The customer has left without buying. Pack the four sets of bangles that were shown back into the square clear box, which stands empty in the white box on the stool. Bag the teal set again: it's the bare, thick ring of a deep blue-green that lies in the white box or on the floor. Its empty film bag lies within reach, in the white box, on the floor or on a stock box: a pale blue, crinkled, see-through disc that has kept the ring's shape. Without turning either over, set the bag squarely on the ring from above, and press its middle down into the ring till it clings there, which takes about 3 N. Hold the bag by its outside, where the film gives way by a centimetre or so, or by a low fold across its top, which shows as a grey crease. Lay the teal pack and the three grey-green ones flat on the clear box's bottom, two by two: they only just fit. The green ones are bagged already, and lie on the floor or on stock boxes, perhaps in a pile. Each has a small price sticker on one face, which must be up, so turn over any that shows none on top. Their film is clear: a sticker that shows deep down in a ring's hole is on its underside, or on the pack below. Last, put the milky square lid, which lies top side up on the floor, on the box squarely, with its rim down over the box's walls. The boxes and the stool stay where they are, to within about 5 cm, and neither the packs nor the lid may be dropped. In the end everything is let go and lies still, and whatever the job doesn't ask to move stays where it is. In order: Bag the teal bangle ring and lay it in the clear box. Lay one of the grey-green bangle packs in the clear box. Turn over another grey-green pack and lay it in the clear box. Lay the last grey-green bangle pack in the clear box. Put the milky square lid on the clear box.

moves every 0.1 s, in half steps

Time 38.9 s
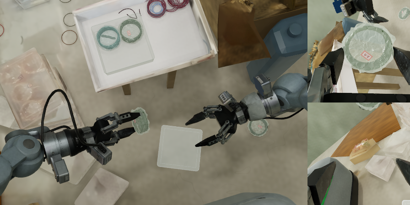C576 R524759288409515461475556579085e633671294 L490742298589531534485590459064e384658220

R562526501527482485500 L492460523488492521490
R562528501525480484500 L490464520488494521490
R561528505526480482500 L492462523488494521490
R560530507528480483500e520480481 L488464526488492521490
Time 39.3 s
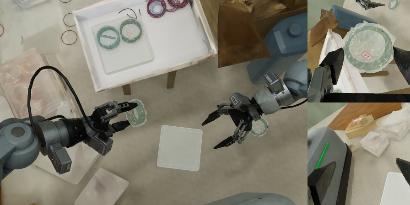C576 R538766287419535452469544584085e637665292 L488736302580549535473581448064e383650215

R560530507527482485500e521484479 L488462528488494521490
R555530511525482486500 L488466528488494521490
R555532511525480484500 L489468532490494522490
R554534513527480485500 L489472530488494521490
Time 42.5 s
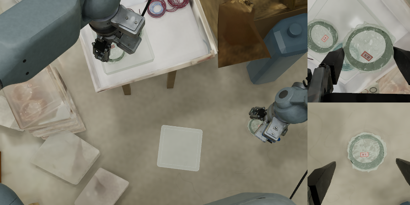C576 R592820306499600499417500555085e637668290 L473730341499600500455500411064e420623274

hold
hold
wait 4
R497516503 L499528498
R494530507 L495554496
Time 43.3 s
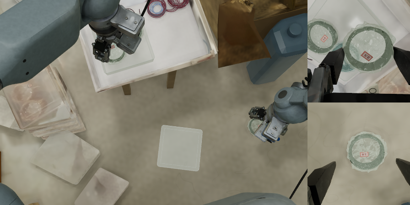C576 R592822306499600499416500555085e636670291 L473733340500600500455500411064e420624274

R495538503 L495560496
R500538500 L496548499
R501534498 L499534504
R500528500 L499532502
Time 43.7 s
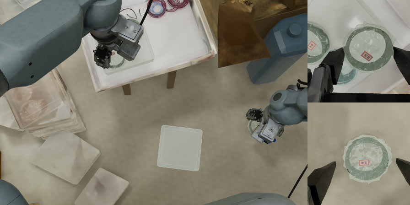C576 R591829306499600499416500555085e633674293 L472742340500600499455499410064e421629276

R498520501 L501532502
R498514501 L499532502
R498506499501500502464 L499524502
R498502499501500502464 L499516502e496520501
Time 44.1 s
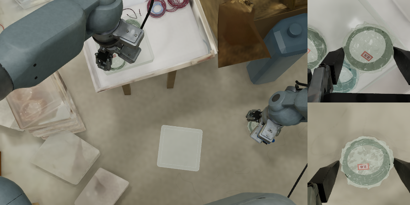C576 R591831306499600499416499554069e631676293 L472746340499600500455499411064e421631277

R500500500500502500474 L499508502502502501514e494516500
R501500498500502500488 L500506500500502500507
R499500498500500500488 L500506500
R498500499500500500488
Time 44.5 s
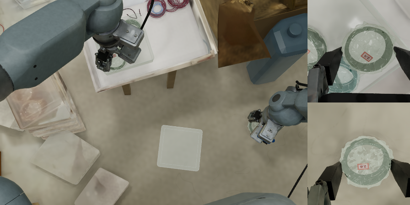C576 R591831306499600499416499555063e632676293 L472747340500600500455499411070e421633277

hold
hold
R500492500
R500486500
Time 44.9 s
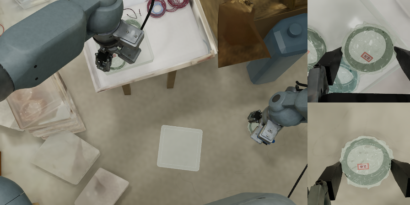C576 R591831306499600499416500555063e632675293 L472747340499600500455499411070e421633277

R499470502 L500482500
R498456506 L500464500
R498470506 L501442502
R496488505e509498490 L504438501
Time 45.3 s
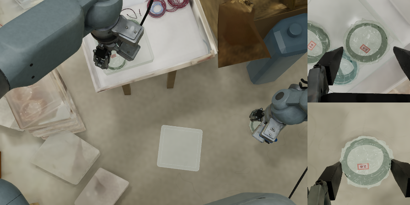C576 R591825306499600499416500555063e635672292 L472740340498600500454499411070e420630276

Re506502493 L504448501
L504458499
L502466499
L502470499
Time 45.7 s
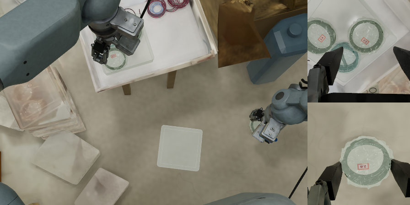C576 R591825306499600499416500555063e635672291 L472733341498600500454499411070e420626274

L502476499
L502480499
L502482499
L502482499e504476495
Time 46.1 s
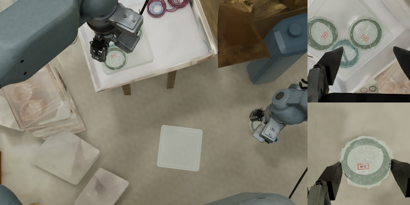C576 R591825306499600499416500555063e635672291 L472729341498600500454499411070e419624274

L503482497e506474493
L500482500
L502490499
L502496499
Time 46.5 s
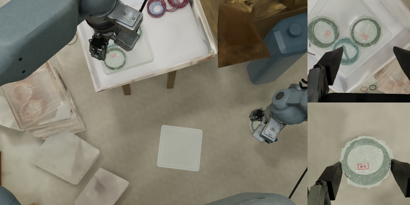C576 R591825306499600499416499555063e635672291 L472726341499600500454500411070e420620273

L503498497
L503498497
L503498497
hold
hold
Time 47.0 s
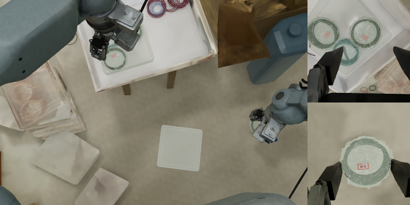C576 R591825306499600499416499555063e635672291 L472726340499600500454499411070e420620273

hold
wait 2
L510500474500512500460
L522500446500526500460
L527502435502534501463
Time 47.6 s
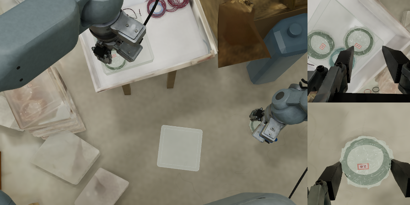C576 R591825306499600499416499555063e635672291 L474726335499600499447499415040e419619271

L529504435502534501482
L531508436500532500493
L533512437500532500500
L533520441502534501500
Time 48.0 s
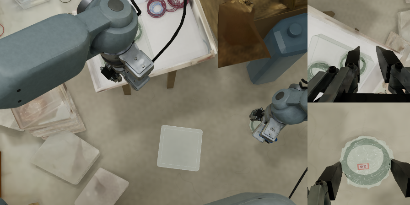C576 R591825306499600499416499555063e635672291 L480727322499600500429499429023e417617269

L535528443502534501500
L533540451500532500500
L533550457498532499500
L528560466500532500500
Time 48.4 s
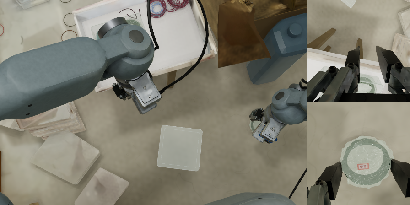C576 R591825306499600499416499555063e635672291 L488736312499600501413500450023e419619271

L524566474500532500500
L520570474498532499500e509550526
L518570480498532499500e507556525
L521570479498532499500
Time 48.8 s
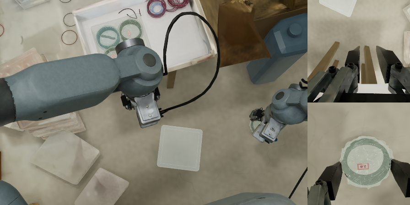C576 R591825306499600499416499555063e635672291 L492749307499600501404499472023e421628276

L518570482500532500500
L514570481500530500500
L512570480500530500500e504564516
L512570480500532500500e501570513
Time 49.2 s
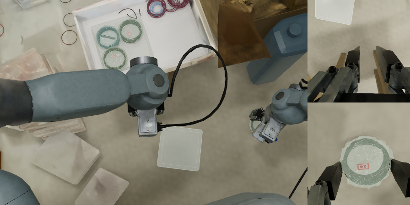C576 R591825306499600499416499555063e635672291 L495761304499600502400499492023e424636280

L515572475498530499500
L517570478498524499500
L513570477498520499500
L510570478500512500500e500576500
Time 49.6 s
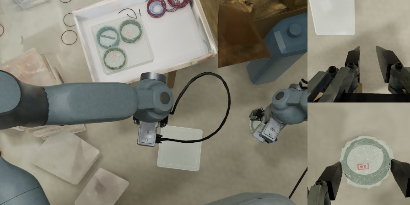C576 R591825306499600499416499555063e635672291 L498777299499600501401499511023e427648283

L511570476e493586494
L516570473
L516568480
L513570483e507574491
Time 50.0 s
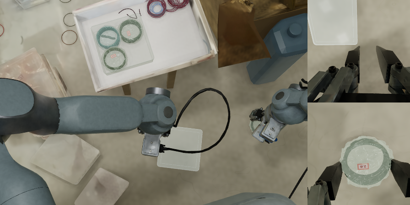C576 R591825306499600499416499555063e635672291 L501790295499600501401499512023e429662282

L512572480e504580485
L514572481
L516572486
L513566491e513568483
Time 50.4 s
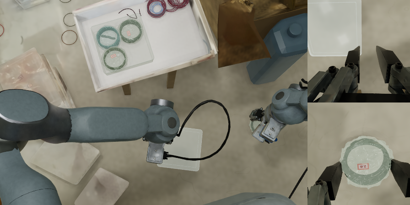C576 R591825306499600499416499555063e635672291 L503803292500600501401499512023e431674281

L508558494e505566476
L509546496
L506526502
L506520502
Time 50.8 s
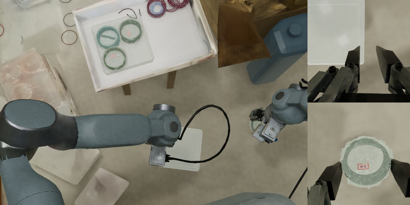C576 R591825306499600499416499555063e635672291 L505812290499600501401499512023e433684277

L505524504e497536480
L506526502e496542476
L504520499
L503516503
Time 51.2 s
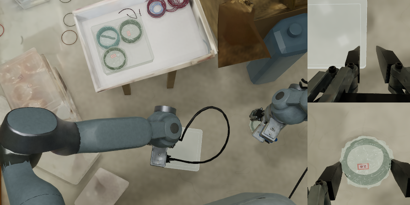C576 R591825306499600499416499555063e635672291 L505816290499600501401499512023e433689275

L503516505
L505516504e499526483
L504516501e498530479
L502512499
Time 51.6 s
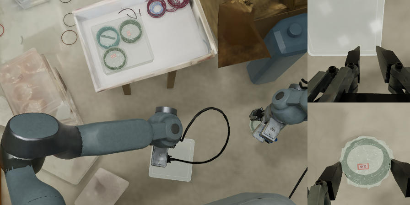C576 R591825306499600499416499555063e635672291 L506819290499600501401499512023e433693272

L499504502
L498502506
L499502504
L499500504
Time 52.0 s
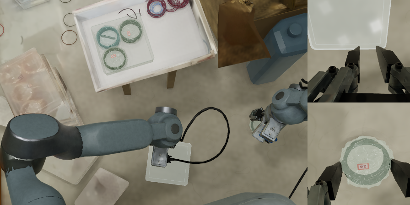C576 R591825306499600499416499555063e635672291 L506819290499600501401499512023e433694272

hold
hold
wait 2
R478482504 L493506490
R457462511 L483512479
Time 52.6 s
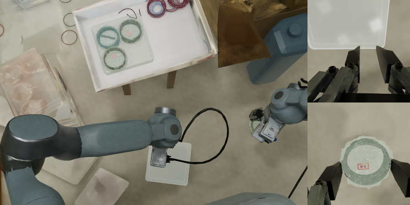C576 R589823306500600499416500555063e635671291 L505820290499600501401499512023e432694271

R439450518 L480514469
R459468511 L490508478e483516479
R460468507499498502490 L491508481e482518476
R455458504 L488510476
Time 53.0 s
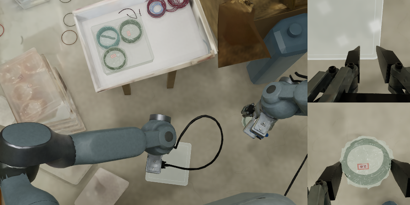C576 R581815308500600498416501554063e635669292 L501822286499600501401499512023e429696268

R437448511 L482512470
R455468506 L490508478
R455468504501496502490 L490510478498498499500
R454458501 L488510478
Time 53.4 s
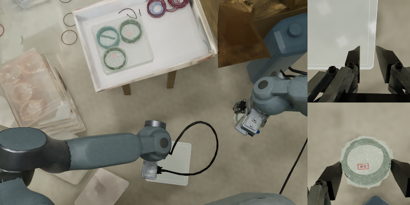C576 R573807309500600499416500554063e634668294 L498824282499600501401499511023e426697265

R436448505e494500507 L480514469e478512475
R457466504e498504501 L490508478e485510479
R458468501 L499512487
R455458496 L506514502
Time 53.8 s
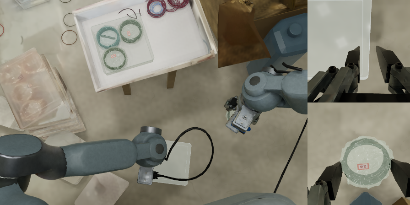C576 R565799310500600499416500554063e633667295 L496826279499600501401499511023e424699262

R437446501499496502490 L502520501
R458466503 L500514500
R460466501 L499512498
R457456496 L502512499
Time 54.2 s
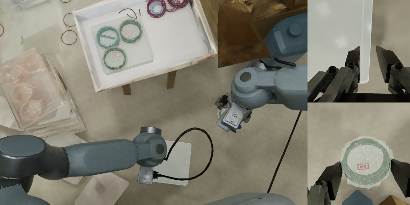C576 R558792310500600498415501553063e631666297 L496829279499600501401499511023e425700262

R440444500 L502512499
R460464501 L501508498
R463464500501496502490e491506508 L501508498e499510489
R459454497e487506511 L501508498e499512487
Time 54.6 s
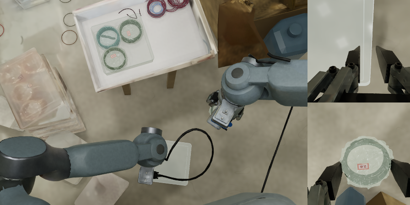C576 R550784310500600499415500552063e629666300 L497830279499600501401499512022e426701261

R443444496 L501510498
R461464497 L499508498
R464462502 L499508498
R459452499498498499490 L499506498
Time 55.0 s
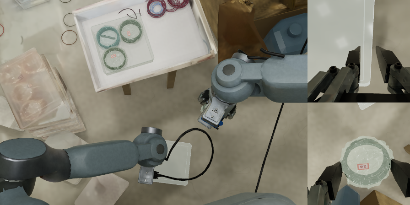C576 R542774309500600498414500551063e625665303 L497830279499600501401499512022e426702260

R443440503 L499506498
R464464502 L499506498
R468464501 L499506498500500500478
R463452500500498500490 L499506498500500500478
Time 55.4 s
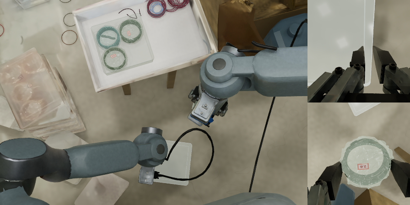C576 R535765309500600498414501551063e620663307 L497830279500600501401500512013e426702260

R446438506 L494506498500500500488
R466460503 L494506498500500500488
R467462505e473468521 L494506498500500500488e497508489
R463450504e463458527 L494506498e497510489
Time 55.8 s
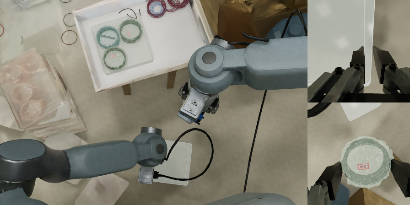C576 R527755309499600498413500550063e615659311 L497830279501600501401500512013e426702260

R454438514504496501490 L495506496
R473464509 L495506496
R470464512 L494502498
R463452512e459448521 L494496498
